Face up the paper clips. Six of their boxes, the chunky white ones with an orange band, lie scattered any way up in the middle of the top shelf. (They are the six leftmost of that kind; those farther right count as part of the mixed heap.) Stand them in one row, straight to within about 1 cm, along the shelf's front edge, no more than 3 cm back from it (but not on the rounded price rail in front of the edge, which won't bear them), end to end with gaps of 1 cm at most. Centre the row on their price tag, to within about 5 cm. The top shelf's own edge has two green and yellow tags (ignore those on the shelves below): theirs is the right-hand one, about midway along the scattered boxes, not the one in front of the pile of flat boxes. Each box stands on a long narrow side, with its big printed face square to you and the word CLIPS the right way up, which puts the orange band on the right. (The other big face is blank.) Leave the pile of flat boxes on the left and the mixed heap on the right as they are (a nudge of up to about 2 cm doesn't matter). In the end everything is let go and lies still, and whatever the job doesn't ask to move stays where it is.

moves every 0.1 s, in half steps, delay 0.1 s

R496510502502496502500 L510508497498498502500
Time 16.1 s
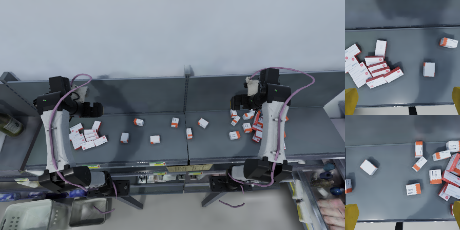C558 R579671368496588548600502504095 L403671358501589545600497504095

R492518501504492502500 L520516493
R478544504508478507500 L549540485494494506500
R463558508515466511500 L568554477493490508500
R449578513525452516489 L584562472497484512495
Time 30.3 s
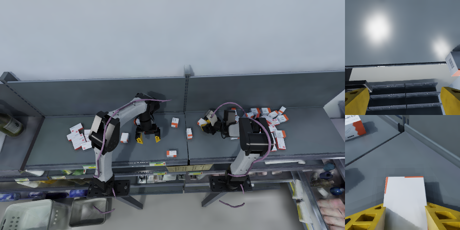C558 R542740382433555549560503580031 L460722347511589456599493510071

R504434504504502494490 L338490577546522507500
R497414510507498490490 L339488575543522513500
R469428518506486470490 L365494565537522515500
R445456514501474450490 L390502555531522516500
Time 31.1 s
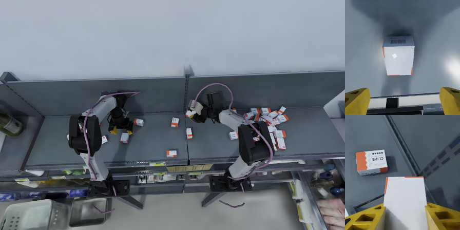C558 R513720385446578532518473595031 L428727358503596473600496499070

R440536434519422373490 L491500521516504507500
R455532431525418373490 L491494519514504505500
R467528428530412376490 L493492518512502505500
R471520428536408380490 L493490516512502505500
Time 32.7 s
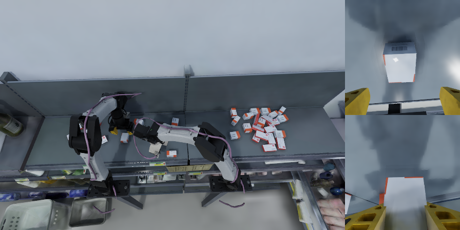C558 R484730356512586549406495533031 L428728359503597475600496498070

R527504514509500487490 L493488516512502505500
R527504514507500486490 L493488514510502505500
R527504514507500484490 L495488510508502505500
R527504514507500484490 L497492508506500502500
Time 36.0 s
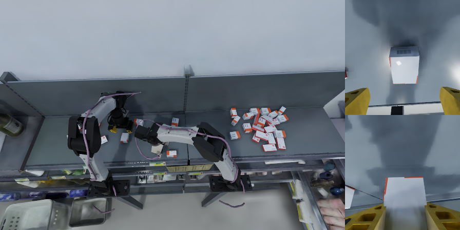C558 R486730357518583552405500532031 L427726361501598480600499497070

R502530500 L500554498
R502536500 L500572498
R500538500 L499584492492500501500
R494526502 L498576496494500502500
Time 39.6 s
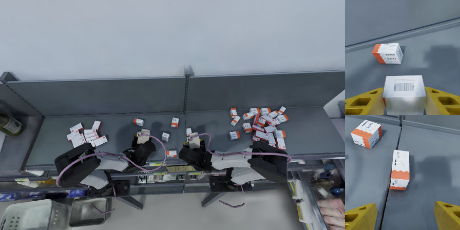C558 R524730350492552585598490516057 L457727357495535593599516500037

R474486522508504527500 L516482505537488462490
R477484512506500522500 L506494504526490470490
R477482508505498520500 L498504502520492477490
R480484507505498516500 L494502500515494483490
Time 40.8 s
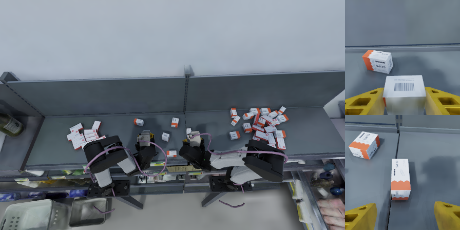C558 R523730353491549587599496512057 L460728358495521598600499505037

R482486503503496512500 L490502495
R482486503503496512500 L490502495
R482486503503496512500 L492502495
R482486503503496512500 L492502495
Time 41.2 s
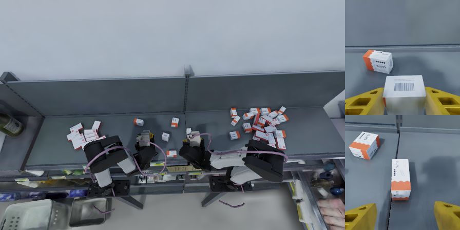C558 R523730353491549587599496512057 L460728358495521598600499505037

R482486503503498512500 L492504495
R484488503501498512500 L492504495
R488490501501498510500 L492504495
R490490501501498508500 L492502495
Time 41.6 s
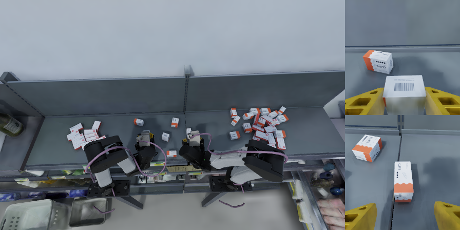C558 R522729353490548587599498513057 L460728358495521598600499505037

R490492501501498508500 L492502495
R490492499500498506500 L494502496
R492492499500498506500 L496502498
R492494499500498506500 L496502498
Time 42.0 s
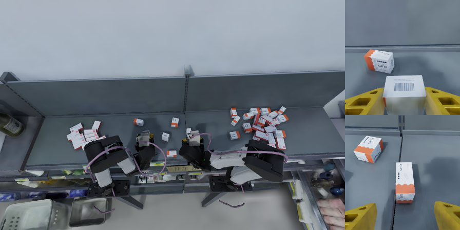C558 R522729353489548587599499513057 L460728358495521598600499505037

R492492499500498506500 L496502498
R492492499 L496502498
R492492499 L496502498
R494492500 L496502498
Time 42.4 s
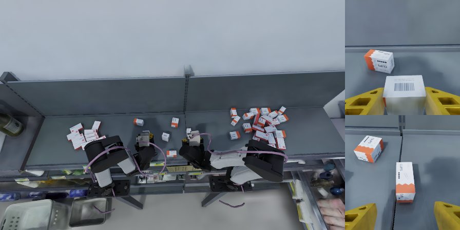C558 R522729353489548587599499513057 L460728358495521598600499506037

R492492499
R494492500
R494494500
R494494502
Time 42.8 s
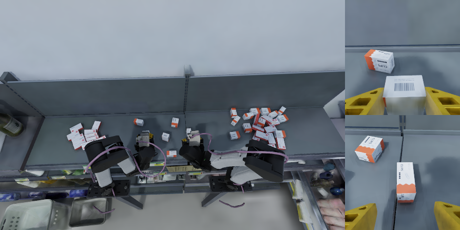C558 R522729353489548587599499513057 L460728358495521598600498506037

R494494502
R494494500
R494494500
R496494502
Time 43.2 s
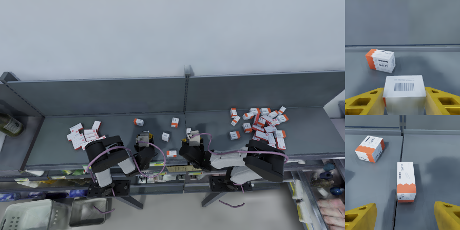C558 R522729353489548587599499513057 L459728358495520598600498506037

R495512518 L500508496
R494530536500498502500 L501516492
R495542548 L501520490
R489540551500494504500 L501516492
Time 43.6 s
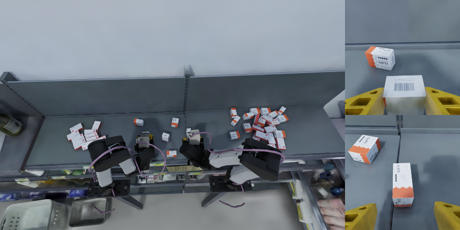C558 R524734357492550586599497511057 L459731356495521598600500505037

R477518547503492510500 L500508496
R469506544507490515500 L500504498
R466496532507490513489
R468494526507492513489 L500500500
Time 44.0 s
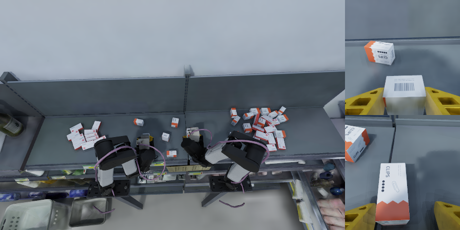C558 R523740363490550586599498512050 L459732356495521598600499506037

R473488518507494511460 L500500500500500498533
R477486514505496510460 L498502500500500500533
R481486511505498508469 L500500500500500500529
R483486509504498506482
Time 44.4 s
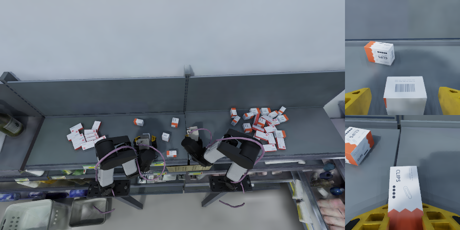C558 R522740364489549586599499514019 L459732356495520598600498506069

R485484509506498506482 L500484496
R487484507504498506482 L503464492
R490464505506500506490 L503440486
R490446505506500506490 L499428480
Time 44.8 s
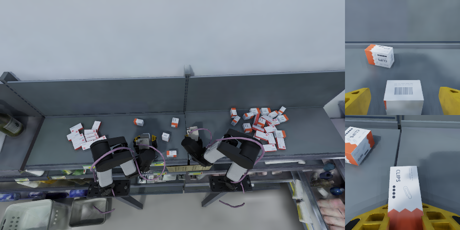C558 R522739364488550586599498514019 L460724354496518598600493505069

R492420505501500508490 L495454484488502501500
R489408507499502508490 L493482491480504501500
R494430504483504511490 L494506500464506492500
R500464500467506510490 L500518504455510481500
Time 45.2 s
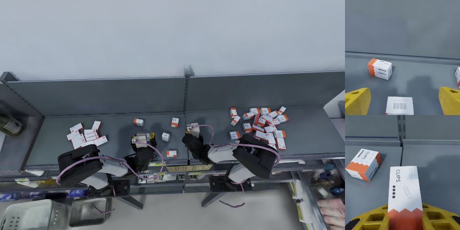C558 R521726365486547587599504514019 L460717353498522598599488505069

R511496493443512514490 L502516506442508464491
R513510485428516521490 L504522502433506455491
R513508479414528532490 L504526496419500446491
R512508473405536540490 L505530490410494438500
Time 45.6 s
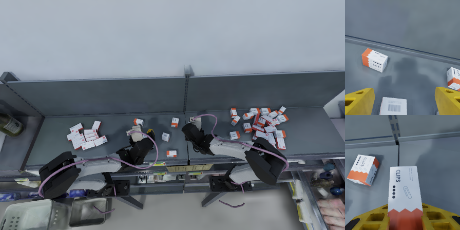C558 R524724368489572568599517498019 L459714357506547588592462513058

R510510465395546545490 L503532482399482429500
R509518457389554547490 L504530474393474421500
R510518447382564548490 L506526466387462416500
R506510444380572550490 L511526461383456416500
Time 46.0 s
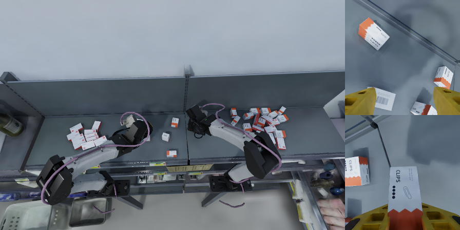C558 R527725368486592536589528464019 L458714361516573567571445544057

R502500444384578552490 L513520455381446416500
R498492444386582550490 L515510453384440414500
R492496445403572544490 L517500451385436416500
R485498453419560537490 L519492453389434420500
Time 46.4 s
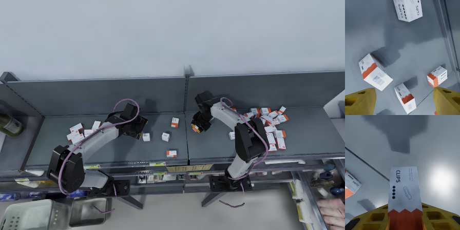C558 R531728366470595496559515421019 L457717362532589532528458586057

R481506461444538526490 L523492457406444434500
R482512475465522518490 L523494459422454445500
R483510483479512513490 L523500463447470460500
R489510487487508509490 L518504471464482471500
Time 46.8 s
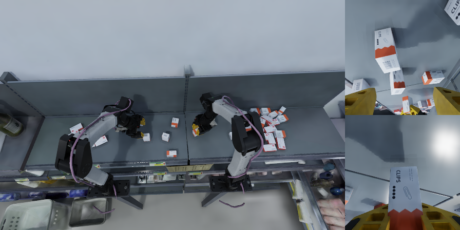C558 R529730363460590483546503411019 L458720360550586511496490599057

R491508487489506507490 L516502477479492481500
R493506489490504505490 L509508479483496487500
R495502490492502503490 L505504482487498489500
R495502490492502503490 L505498484489498491500
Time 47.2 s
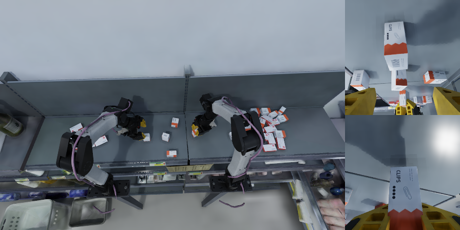C558 R529731362459590483545503411019 L459721359553584508492495600057

R495500490492502503490 L503496482489500491500
R495500490492502503490 L503496482489500491500
R495500488490502503490 L503496482488500493500
R495500488492502503490 L501496482488500493500
R495500488492502503490 L501496482488500493500
R495500488492502503490 L501496482488500493500
R495500488490502503490 L501496482488500493500
R495500488490502503490 L501496482488500493500
R497500488492502503490 L501496482488500493500
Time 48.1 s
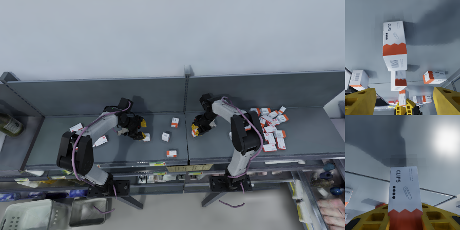C558 R529731363459589483545503411019 L459721360554584508492495600057

R497500488492502501490 L503496484490500493500
R497500488492502501490 L501496484490500493500
R499500490492502501490 L501496486492500495500
R499500488492502501490 L501498488492500497500
